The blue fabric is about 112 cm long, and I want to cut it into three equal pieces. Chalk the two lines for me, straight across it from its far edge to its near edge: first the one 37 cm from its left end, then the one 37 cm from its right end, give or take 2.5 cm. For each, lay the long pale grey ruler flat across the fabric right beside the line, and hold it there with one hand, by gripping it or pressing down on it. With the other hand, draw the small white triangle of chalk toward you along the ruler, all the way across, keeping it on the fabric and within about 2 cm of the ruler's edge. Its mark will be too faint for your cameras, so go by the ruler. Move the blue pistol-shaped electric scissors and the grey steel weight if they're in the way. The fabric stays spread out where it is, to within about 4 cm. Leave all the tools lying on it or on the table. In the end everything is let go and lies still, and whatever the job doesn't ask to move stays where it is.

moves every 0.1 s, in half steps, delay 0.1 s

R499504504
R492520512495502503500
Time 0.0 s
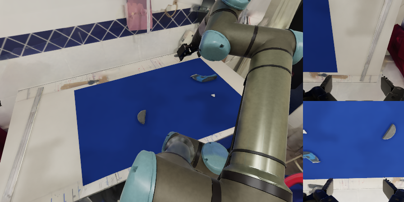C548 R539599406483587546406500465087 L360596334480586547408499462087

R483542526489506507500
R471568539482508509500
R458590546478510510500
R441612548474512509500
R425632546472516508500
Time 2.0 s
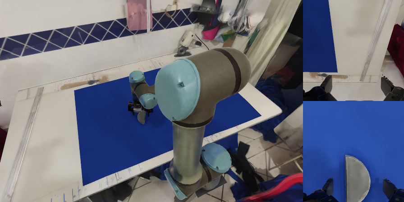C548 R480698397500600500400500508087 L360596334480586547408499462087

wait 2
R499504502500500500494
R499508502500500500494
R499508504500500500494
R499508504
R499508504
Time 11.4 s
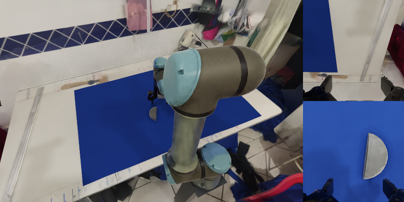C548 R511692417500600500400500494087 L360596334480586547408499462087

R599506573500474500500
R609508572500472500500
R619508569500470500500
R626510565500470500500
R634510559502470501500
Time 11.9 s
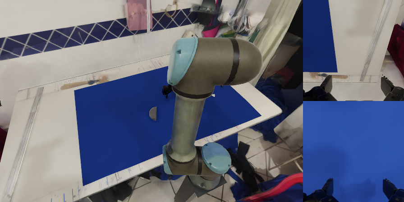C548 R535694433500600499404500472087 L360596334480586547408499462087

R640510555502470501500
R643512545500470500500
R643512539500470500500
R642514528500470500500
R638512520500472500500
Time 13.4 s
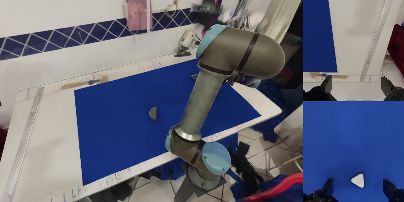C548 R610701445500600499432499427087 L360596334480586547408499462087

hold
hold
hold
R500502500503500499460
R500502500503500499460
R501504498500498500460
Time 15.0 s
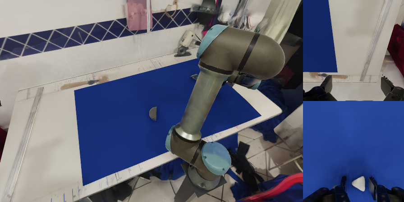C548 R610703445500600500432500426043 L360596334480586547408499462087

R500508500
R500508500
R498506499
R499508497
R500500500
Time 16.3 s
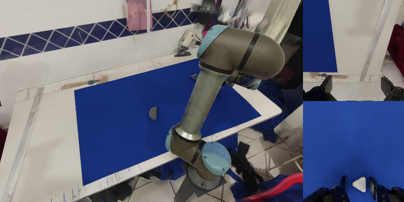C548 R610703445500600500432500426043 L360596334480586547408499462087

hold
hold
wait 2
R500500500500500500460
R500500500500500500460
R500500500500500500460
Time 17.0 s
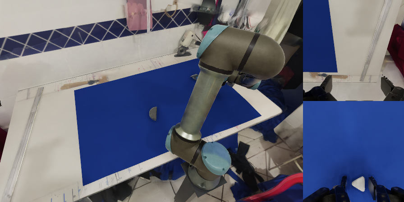C548 R610703445500600500432500426034 L360596334480586547408499462087

R500500500500500500475
R500500500500500500478
R500500500500500500478
R500500500500500500478
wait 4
R500454500
R500410500
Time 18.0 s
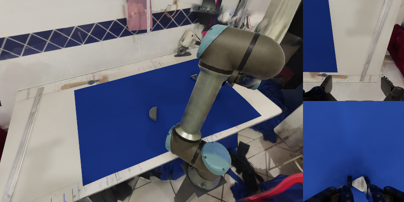C548 R610702444500600499432499426023 L360596334480586547408499462087

R501420503
R499468502
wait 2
L496506505
L488524524494500500500
L472552548487502500500
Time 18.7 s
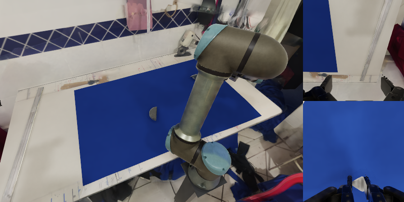C548 R610692445500600500432500426023 L360596334480586547408499462087

L456584568480502502500
L436612578477504501500
L420646580471504499500
L406674573470506495500
L398698558469506492500
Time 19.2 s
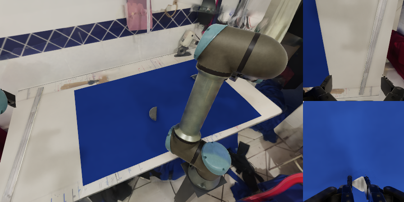C548 R610692445500600500432500426023 L347620351481593531406493465087

L392716537469506490500
L393728514470504488500
L401730490473504485500
L413720470476504484500
L428700456480504483500
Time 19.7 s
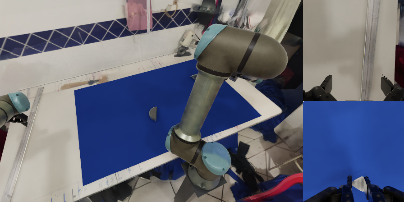C548 R610692445500600500432500426023 L324670356491599510404494471087

L444668453485504487500
L461628456489502488500
L478580470494502494500
L490536484
L497508495
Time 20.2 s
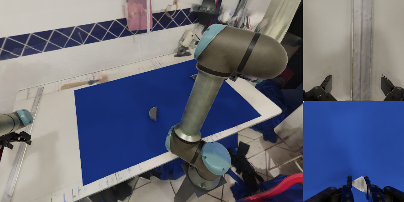C548 R610692445500600500432500426023 L314701348500600500403500474087

L499502496
L499502496
hold
hold
L496502499500498500470
L494502498500500500470
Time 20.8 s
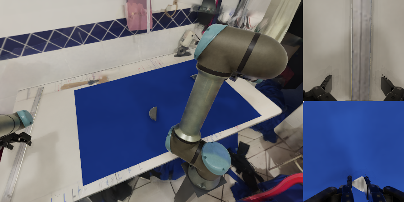C548 R610692445500600500432500426023 L314701348500600500403500474087

L494504498500500500472
L494502500500500500487
L494502500
L494502500
L496502499
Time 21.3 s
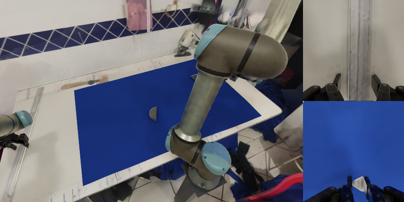C548 R610692445500600500432500426023 L313702347500600500404500474058

L496502501
L496502501
L496504501
L497504501
L497506501
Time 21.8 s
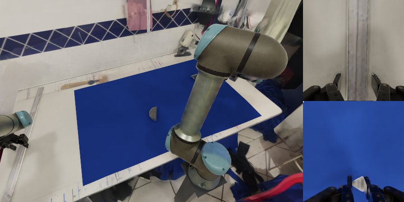C548 R610692445500600500432500426023 L312702347500600500404500474058

L499506502
L500506500
L500506500
L500506500
L500508500
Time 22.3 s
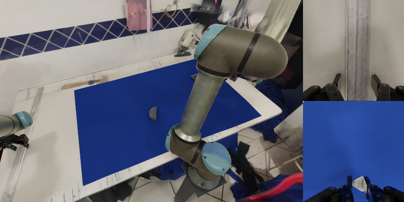C548 R610692445500600500432500426023 L312703347500600500404500474058

L500506500
L500506500
L500506500
L501506498
L501506498
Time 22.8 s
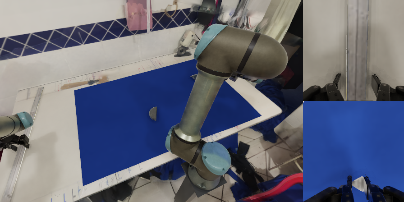C548 R610692445500600500432500426023 L312704347500600500404500474058

L501506498
L500508500
L500508500
L500508500
L500500500
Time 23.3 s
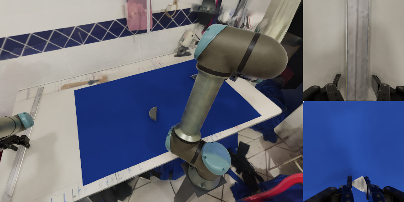C548 R610692445500600500432500426023 L312705347500600500404500474058

hold
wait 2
L499496502
L499490502
L499490502502500501460
L499492502502500501460
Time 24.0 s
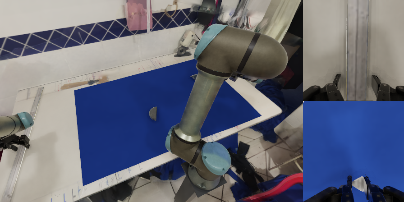C548 R610692445500600500432500426023 L312705347500600500404500474057

L500496500502500501460
L500498500500500500460
L500498500500500500462
L500498500500500500462
L500498500500500500462
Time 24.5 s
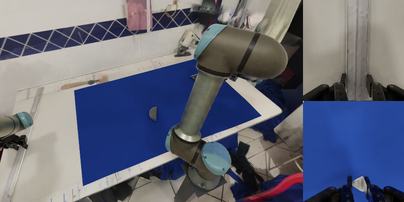C548 R610692445500600500432500426023 L312704347500600500404500474038

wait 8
L504486501
L508474500500504500490
L518468502500508500490
L526472504500512500490
L528482505500510500490
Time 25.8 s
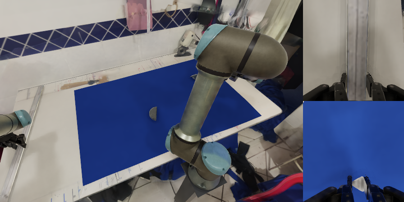C548 R610692445500600500432500426023 L313700347500600500403500476038

L522490503500508500490
L518498502498506499490
L516498503498506499490
L516498503500506500490
L513498504
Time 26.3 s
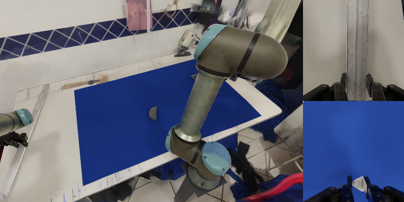C548 R610692445500600500432500426023 L317697347500600500402500481038

L512498502500504500490
L511500504
L512500502498504499490
L512500502
L510500501500506500490
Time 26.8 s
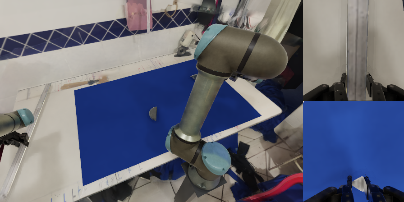C548 R610692445500600500432500426023 L319697348500600500401500483038

L510500501
L510502503
L511500504
L511500504500504500490
L512500502
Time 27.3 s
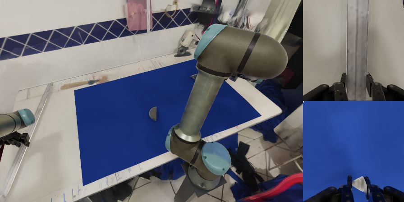C548 R610692445500600500432500426023 L320696348500600500401500485038

L510502501
L510502503498504499490
L510500503
L510500503
L508500502
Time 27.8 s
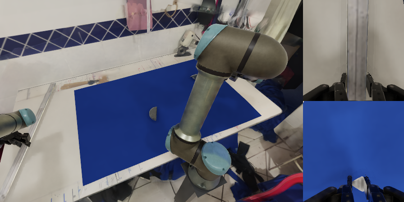C548 R610692445500600500432500426023 L321696348500600500401500487038

L508502502
L506502502
L506502502
L504502501
L504502501
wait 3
L510500509500504500490
L531500541500508500490
L566500584500516500490
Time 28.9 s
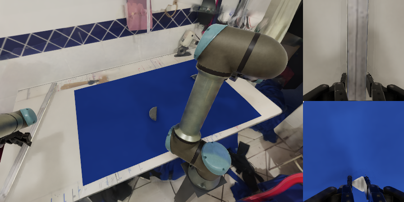C548 R610692445500600500432500426023 L322696348500600500401500488038

L605500625500524500490
L648498649500530500490
L687498664500534500490
L724500663500538500490
L752502651500540500490
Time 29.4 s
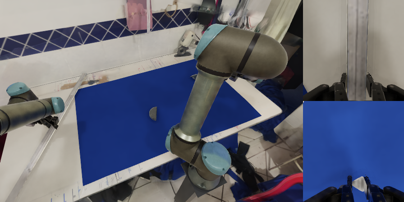C548 R610692445500600500432500426023 L354695379500600500401500511038

L775502626500542500490
L783500600500540500490
L778502571500538500490
L757502543500532500490
L720504519500528500490
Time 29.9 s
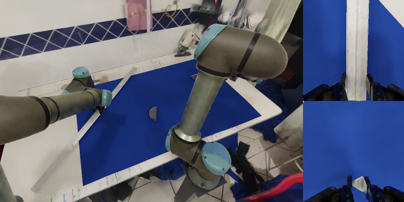C548 R610692445500600500432500426023 L416696404500600500409499541038

L670502505498522499490
L605502499498514499490
L546502500
L510502501
hold
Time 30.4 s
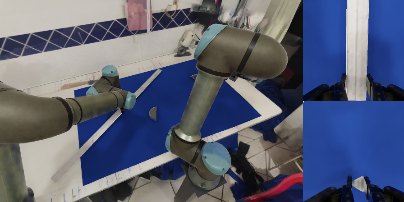C548 R610692445500600500432500426023 L445696405500600499415500553038

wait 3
L508500500500486500490
L515500498500472500490
L522502496500462500490
L524502497500462500490
L523504499502462501490
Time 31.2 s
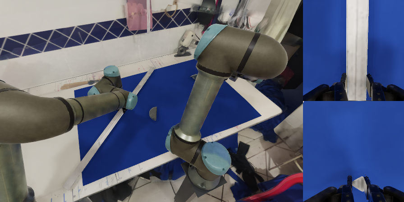C548 R610692445500600500432500426023 L448696405500600499407500538038

L523502499502462501490
L523504499500464500490
L522506496500464500490
L524506497500464500490
L524506497500462500490
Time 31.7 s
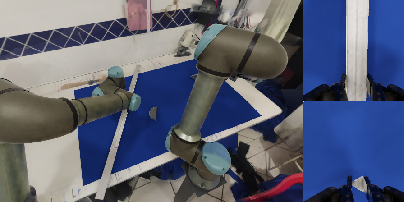C548 R610692445500600500432500426023 L453697405500600500400500508038

L522508496500462500490
L524508497500462500490
L523508499500462500490
L522512496500464500490
L515508498500478500490
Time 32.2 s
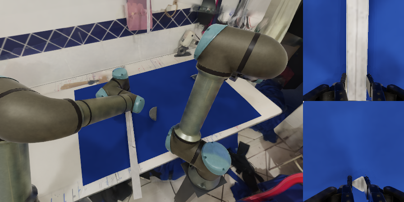C548 R610692445500600500432500426023 L458699404500600500402500478038

L511512499500484500490
L507516498500488500490
L511516499500486500490
L509514499500488500490
L505514497500492500490
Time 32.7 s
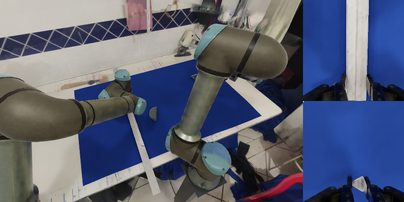C548 R610692445500600500432500426023 L460701404500600500406500465038

L504510499
L503508499
L501506498
L501502498500500500520
L501502498500500500520
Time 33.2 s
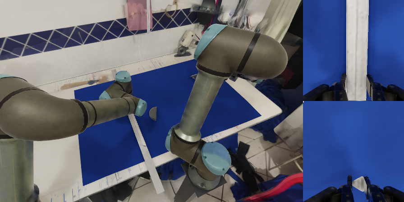C548 R610692445500600500432500426023 L461703404500600500407500462038

L501502498500500500520
L501502498500500500514
hold
hold
hold
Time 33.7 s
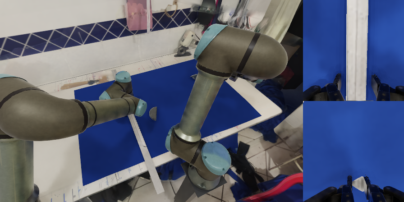C548 R610692445500600500432500426023 L461703404500600500407500462057

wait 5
L500478500
L500458500
L499460502
L501478504
L501494503
L501494503
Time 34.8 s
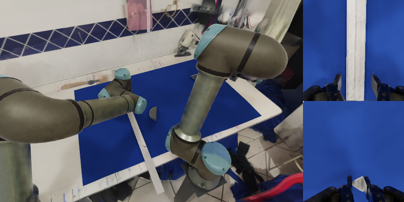C548 R610692445500600500432500426023 L461699404500600500407500462057

L499496502
L499496502
L499496502
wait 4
L500500500497488491460
L500502500491476481460
L497502501489466474460
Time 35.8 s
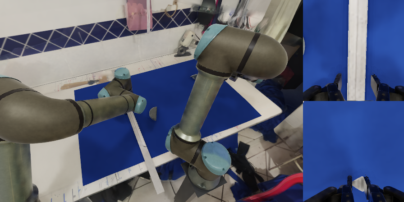C548 R610692445500600500432500426023 L461698403501600499408501461056

L497506501489466476460
L498506499489464476473
L497508497487466475485
L495508496487466475500
L496508499489466476500
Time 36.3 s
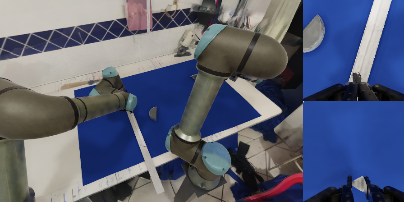C548 R610692445500600500432500426023 L462698404525597494425515435000

L496508499489464476500
L496508499489466476500
L494508498487466475500
L496508499487466475500
L496508499487466475500
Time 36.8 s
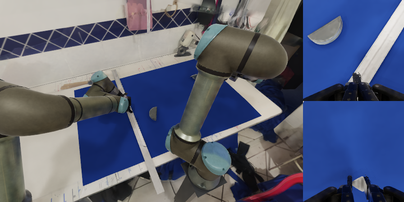C548 R610692445500600500432500426023 L462698404545589495449522417000

L496508499489466476500
L496508499489466476500
L496508499489464476500
L496506499487466475500
L494506498487466475500
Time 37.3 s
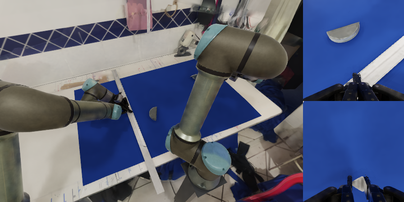C548 R610692445500600500432500426023 L462698404563578503478521405000

L494506498487466475500
L496508499489466476500
L496508499489466476500
L496508499489466476500
L494508498487466475500
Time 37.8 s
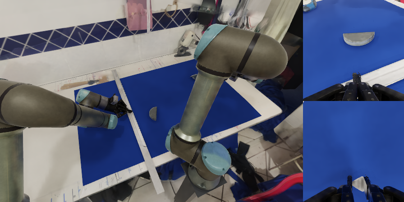C548 R610692445500600500432500426023 L462698404575564516508515401000

L494506500487466475500
L494506500487466475500
L494506500487466475500
L496510499493478483500
L496512499496490492500
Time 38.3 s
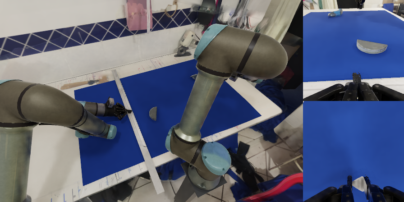C548 R610692445500600500432500426023 L462698405580551531535501406000

L497512497
L497512497
L497512497
L496512499
L496510499
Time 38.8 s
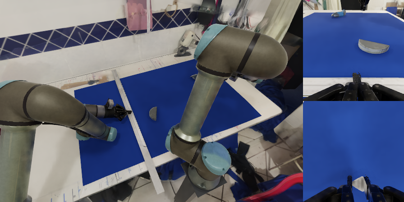C548 R610692445500600500432500426023 L462699405581550532537500407000

L498510499
L498508499
L498510499
L498510499
L498510499
